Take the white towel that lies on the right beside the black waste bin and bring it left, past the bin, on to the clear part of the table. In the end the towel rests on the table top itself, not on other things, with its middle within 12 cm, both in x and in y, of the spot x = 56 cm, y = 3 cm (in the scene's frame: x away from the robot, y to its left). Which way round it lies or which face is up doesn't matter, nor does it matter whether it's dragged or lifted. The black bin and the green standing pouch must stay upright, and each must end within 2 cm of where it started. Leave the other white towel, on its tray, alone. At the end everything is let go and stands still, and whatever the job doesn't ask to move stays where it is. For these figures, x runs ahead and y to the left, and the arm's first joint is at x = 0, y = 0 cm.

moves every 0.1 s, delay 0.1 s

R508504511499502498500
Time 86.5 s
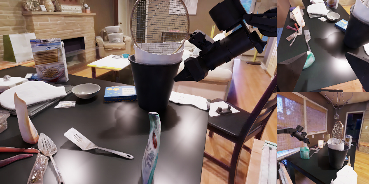C524 R533544378437565542556501583087

R516508523497505496500
R526513538496508495496
R532516546495510494495
R536520551494510493500
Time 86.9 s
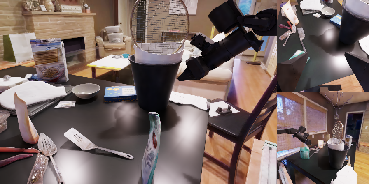C524 R542549391445571544564501577080

R536521551494509493500
R535524550495507494495
R535525551495506494495
R534527550495505495500
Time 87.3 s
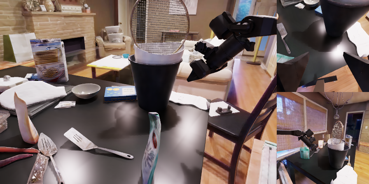C524 R556559412457579543572502569074

R533528549496503496500
R533530548496501496494
R532531548497500496494
R532533547497500497500
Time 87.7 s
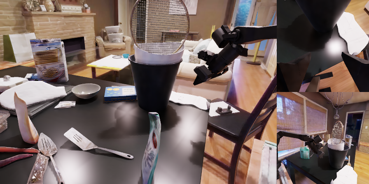C524 R569571431462584540574502567069

R531535546497500497500
R530537545497499497495
R530538544498499497495
R529540542498499498500
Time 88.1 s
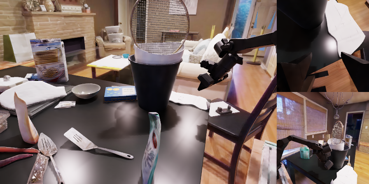C524 R581586449464586535573502568064

R528539541
R521530532499499499500
R516523523
R507511511
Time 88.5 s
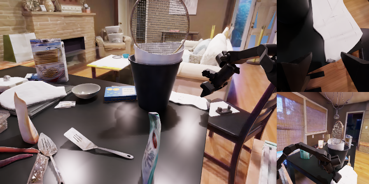C524 R590600462465588533573503569066

R502503504
hold
hold
hold
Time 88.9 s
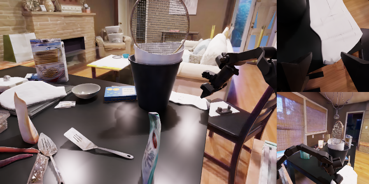C524 R590601462465587533572503569066

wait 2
R494510503499502500500
R488520506499503499500
R483531508499504499500
R483536508499504499500
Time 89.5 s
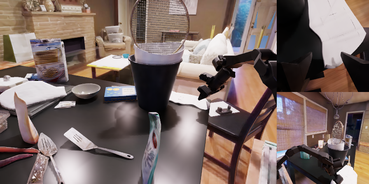C524 R586607464467588534574502567066

R489531506
R494523503
R499515501
R500515500
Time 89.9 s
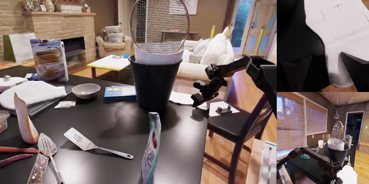C524 R583617466468588534576503565065

R500514499
R500516498
R501515497498500500460
R501513496498500500460
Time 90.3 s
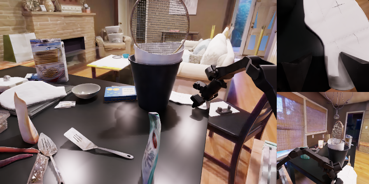C524 R584618468468587539576499564050

R499512494497500500460
R498512493496499500471
R500512494496500499490
R500513493496500499493
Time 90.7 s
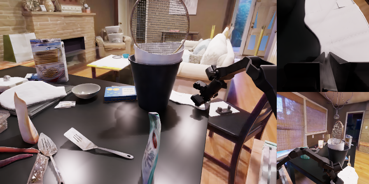C524 R583617468467586538576500565007

R500512493497500499494
R500512494497500500494
R499499494496500500494
R499486493496500500495
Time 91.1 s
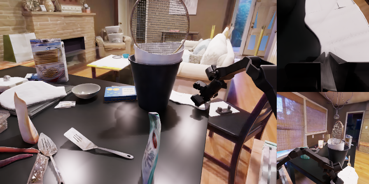C524 R583617468467587538576500565005

R502471488497501499495
R504459485
R505460487
R505470487
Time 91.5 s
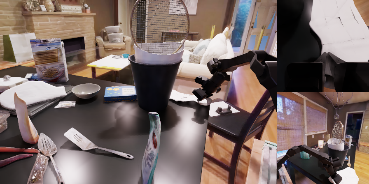C524 R584604462468588534576502565003

R504486492
R502495497
hold
hold
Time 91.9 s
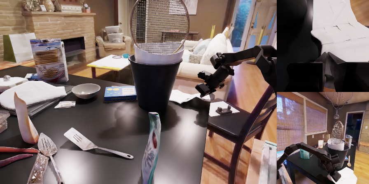C524 R585601460469589534577502564003

hold
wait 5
R500487496
R501473491500501500498
R501454484500503500498
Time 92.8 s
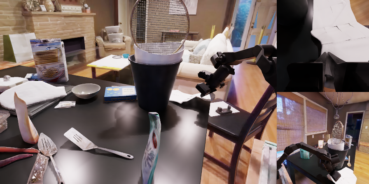C524 R585596459469589534577503564003

R501443480500504500498
R498439475500505500498
R496441472501505500498
R488448465501506500499
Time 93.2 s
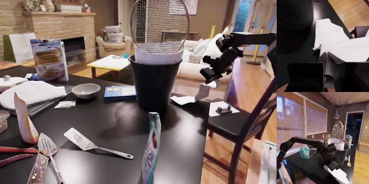C524 R585573450471589536580502560002

R482454460500506500499
R473464455500508500499
R467472453500509500499
R461480453500508500499
